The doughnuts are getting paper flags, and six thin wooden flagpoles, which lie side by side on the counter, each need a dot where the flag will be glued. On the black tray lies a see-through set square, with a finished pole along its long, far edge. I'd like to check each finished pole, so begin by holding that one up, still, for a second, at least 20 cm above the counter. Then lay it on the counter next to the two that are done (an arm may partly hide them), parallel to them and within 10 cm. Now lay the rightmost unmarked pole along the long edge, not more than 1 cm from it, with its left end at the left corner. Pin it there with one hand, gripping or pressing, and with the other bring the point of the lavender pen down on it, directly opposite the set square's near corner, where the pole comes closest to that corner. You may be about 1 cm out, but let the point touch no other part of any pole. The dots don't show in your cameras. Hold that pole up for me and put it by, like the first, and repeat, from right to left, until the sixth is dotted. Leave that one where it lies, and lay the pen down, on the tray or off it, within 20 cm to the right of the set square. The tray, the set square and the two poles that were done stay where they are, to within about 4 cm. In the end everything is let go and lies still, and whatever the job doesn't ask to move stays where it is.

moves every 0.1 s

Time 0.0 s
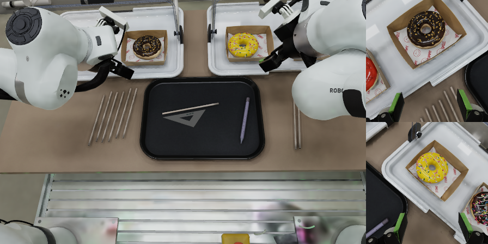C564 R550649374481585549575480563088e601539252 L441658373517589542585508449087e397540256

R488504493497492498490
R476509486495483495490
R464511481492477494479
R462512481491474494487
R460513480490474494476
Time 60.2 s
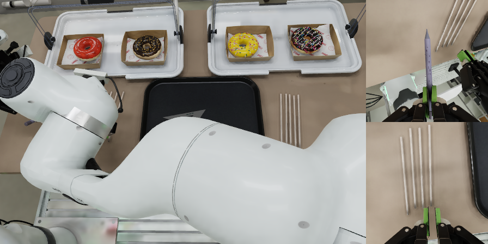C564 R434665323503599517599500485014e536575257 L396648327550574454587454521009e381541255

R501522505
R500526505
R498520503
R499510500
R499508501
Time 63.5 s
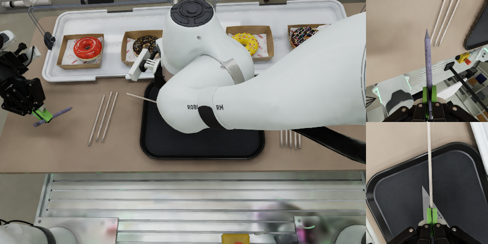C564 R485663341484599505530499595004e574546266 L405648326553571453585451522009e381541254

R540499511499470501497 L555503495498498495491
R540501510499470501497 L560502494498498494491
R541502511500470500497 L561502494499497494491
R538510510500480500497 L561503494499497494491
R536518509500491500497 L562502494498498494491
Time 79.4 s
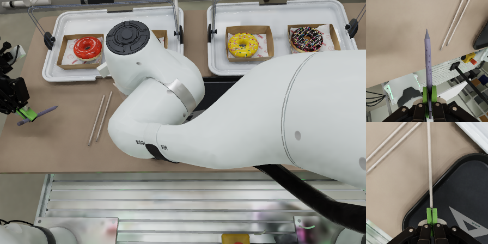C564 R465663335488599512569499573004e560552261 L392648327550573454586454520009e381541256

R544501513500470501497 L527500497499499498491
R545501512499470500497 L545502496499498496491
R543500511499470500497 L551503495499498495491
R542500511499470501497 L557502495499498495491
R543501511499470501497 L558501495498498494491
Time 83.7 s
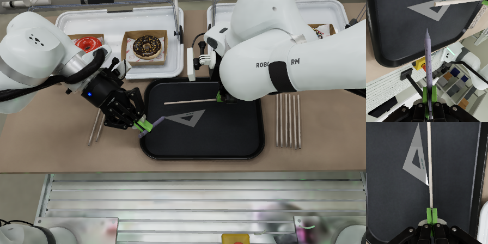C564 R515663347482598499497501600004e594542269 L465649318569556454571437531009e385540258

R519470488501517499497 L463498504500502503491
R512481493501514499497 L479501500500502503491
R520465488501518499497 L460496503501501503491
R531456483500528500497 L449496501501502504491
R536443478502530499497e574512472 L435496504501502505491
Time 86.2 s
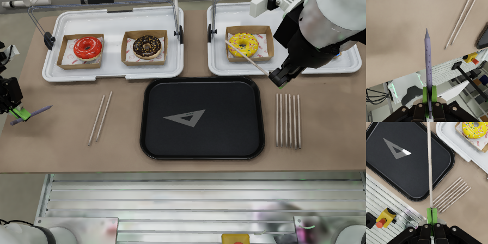C564 R541621330488598513576501565004e648552253 L387648328550573454586454520009e381541258

hold
hold
hold
hold
hold
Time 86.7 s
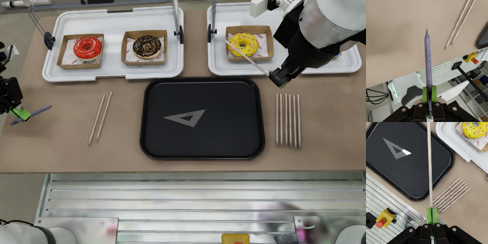C564 R541621330488598513576501565004e648552253 L387648328550573454586454520009e381541258

hold
hold
hold
hold
R510511495498508499497
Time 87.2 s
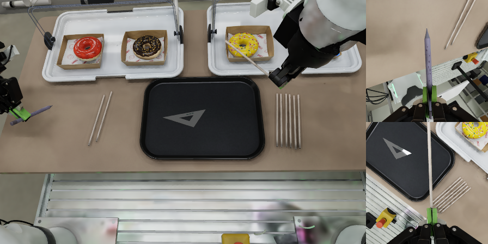C564 R541621330489599513578501563004e649553253 L387648328550573454586454520009e381541258

R520523490496517498497
R530535485494523498497
R533538483493527498497e515511487
R535540482492529498497e516512489
R534541482492529498497
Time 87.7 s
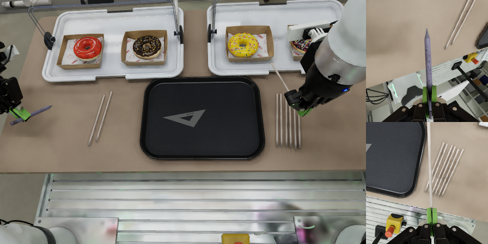C564 R558640321497600502598502519004e653556247 L387648328550573454586454520009e381541258

R532544485492529498497
R528547488492529498497
R518549491495517499497e495496499
R511549495498506499497e495495509
R503540498
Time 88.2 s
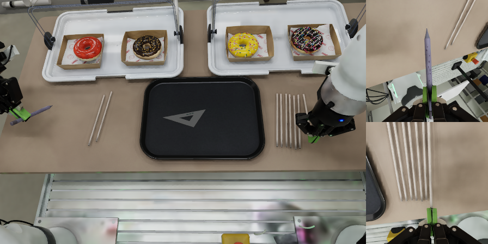C564 R569665315499600493599499485004e652555243 L387648328550573454586454520009e381541258

R501531502
R500520503
R501517501
R500511501
R500509501e499499506
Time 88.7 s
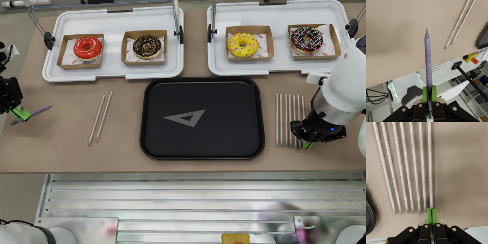C564 R569674315500600493599499485004e647552248 L387648328550573454586454520009e381541258

R500505500500500500514e502501505
R500502500500500501511
R501500501500500501510
hold
hold
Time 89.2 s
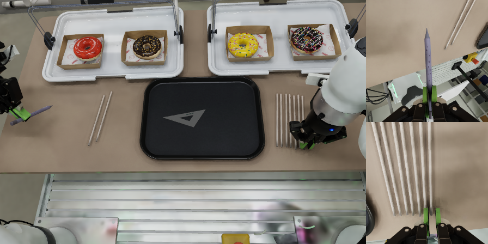C564 R569674315499600493599500485014e648552249 L387648328550573454586454520009e381541258

hold
hold
hold
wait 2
R498484500
R496467500
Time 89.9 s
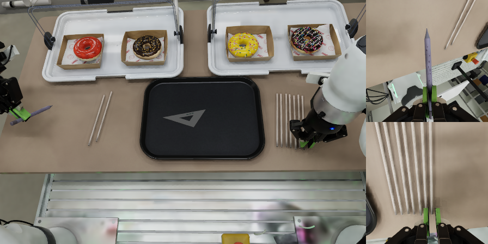C564 R568671316499600494599500486014e647552249 L387648328550573454586454520009e381541258

R474461500501500500500
R454468500502500499500
R433487500502500498500
R429497503502501498500e446473548
R432503505502501499500e440478540
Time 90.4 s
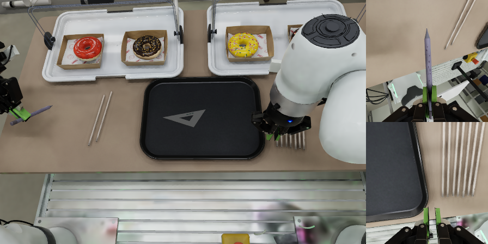C564 R541661317500600498599500486014e634546260 L387648328550573454586454520009e381541258

R432501503503500500500
R431501505503501500500
R430502504503501499500
R430501504502500499500
R431500504502500500500
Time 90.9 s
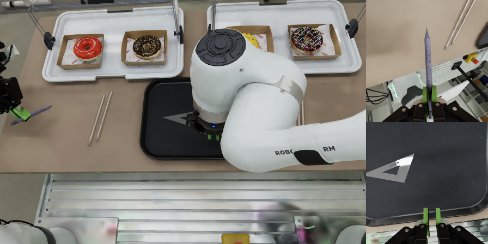C564 R504662319501600505599500486014e597541266 L387648328550573454586454520009e381541258

R432501505502500500500
R431501504503500499500
R430500503503501499500
R431499502503501499500
R431499503502500499500e436535475
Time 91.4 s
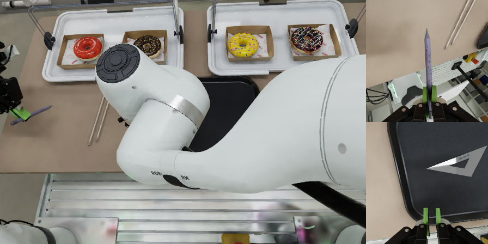C564 R468664321502599511599500485014e562551258 L387648328550573454586454520009e381541258

R431499504502500499500e438542478
R428499503503500499500
R431500504503500499500
R440497505
R447496501501500500500
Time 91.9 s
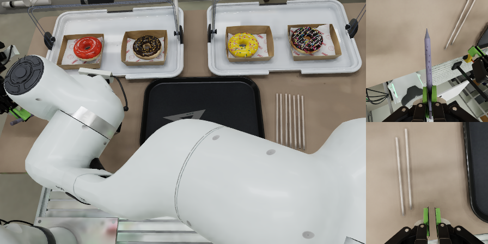C564 R434665323502599516599500486014e536574256 L387648328550573454586454520009e381541258

R463497500e476539509
R473497500501501499500e483532508
R488497499
R496495499
R501496499
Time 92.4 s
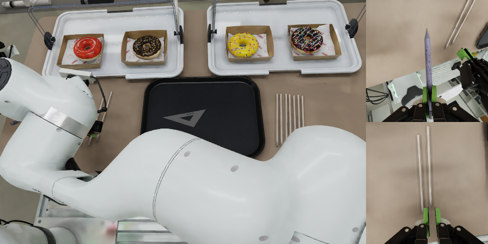C564 R425665324503598517599499485014e530586260 L387648328550573454586454520009e381541258

R500496498
R500497498
R500498499
hold
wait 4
R500510501
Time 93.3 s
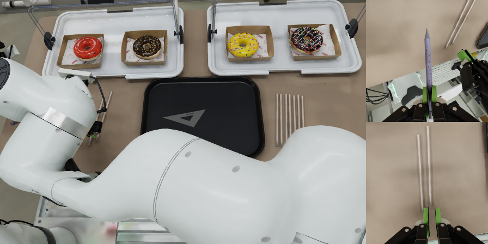C564 R425665324503598517599499485014e530586259 L387648328550573454586454520009e381541258

R500521503
R499526504
R498521503
R499511500
R499508499
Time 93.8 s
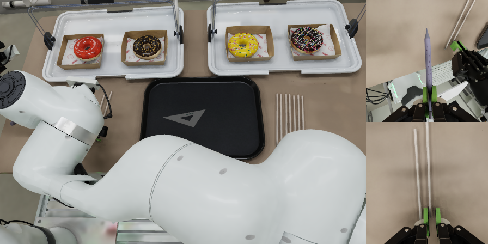C564 R425674325504598517599499485014e529589259 L387648328550573454586454520009e381541258

R499506500
R499504500
R499502500
R499502500
R499502500500499501486
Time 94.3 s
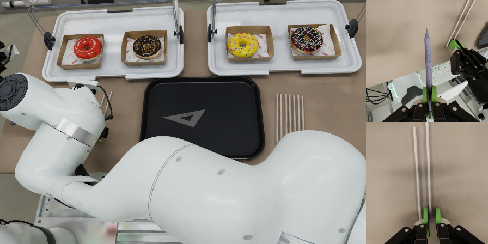C564 R425676325504598518599499485013e528589259 L387648328550573454586454520009e381541258

R499501500500499501486
R500501499500500501488
hold
hold
hold
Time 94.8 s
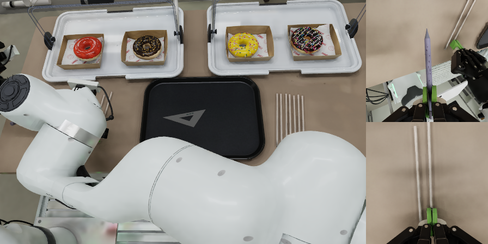C564 R425676324503598518599500485004e529588259 L387648328550573454586454520009e381541258

hold
R502485501
R505470502500499500497
R521465505499486499497
R535474509500473499497
R545491513500470500497
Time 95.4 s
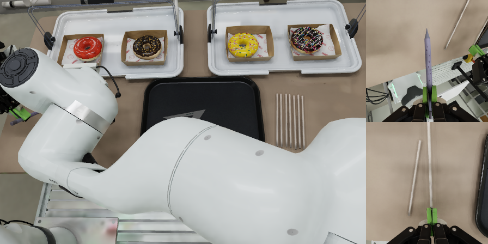C564 R434663328499599517599499512004e537574257 L387648328550573454586454520009e381541258

R547498512500470501497
R546501513500470500497
R546500513500470501497e533468503
R545500512500470501497e533472505
R544500511500470501497
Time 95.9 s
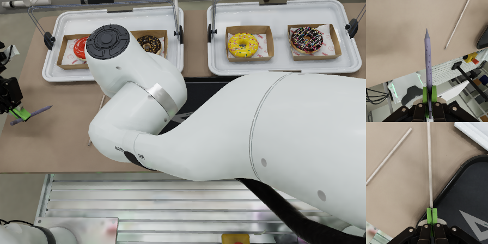C564 R459663334489599513576500564004e554556259 L387648328550573454586454520009e381541257

R544500511500470500497 L515501499500499499491
R545499513500469500497 L530501497499499498491
R544499513500470501497 L547502495499499496491
R544500512500470501497 L553502495499498495491
R543500512500469500497 L558502495498497494491
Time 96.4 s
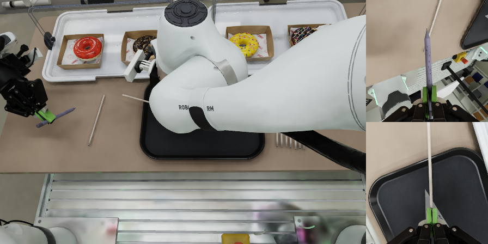C564 R483663341484599505528500596004e572547265 L407648325556569453583449523009e380541254

R544499513500470500497 L560502494498498495491
R544499513500470500497 L560503495498498495491
R544500512500470501497 L560502495499498495491
R541509512500482500497 L558502495499497494491
R539517512500494500497 L559502495499497494491
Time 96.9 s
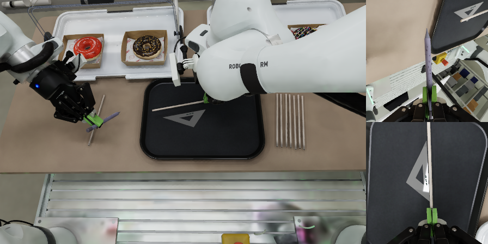C564 R507666347484599497484500599004e583543269 L439648321564561453576441528009e381541254

R522522507 L559503495498498495491
R508521503 L559503495498498495491
R498515501 L560504498498498495491
R498511502e483504497 L559505500499498495491
R498504501e490502497 L553509511
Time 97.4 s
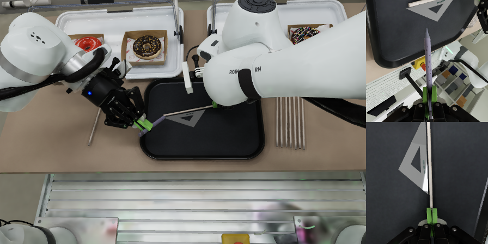C564 R511675348483599497483500599004e579545269 L470650319570553453570436532009e389541262

R498502501 L547511521
R499501502 L532512522
R500500502 L521511517
L509508510
L506508507
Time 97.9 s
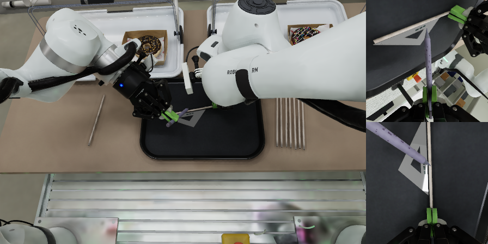C564 R511675348483599497483500598004e578545269 L483655327571553453570436532009e402542272

L504506503
L502503502
hold
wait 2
L500503500
L500506499
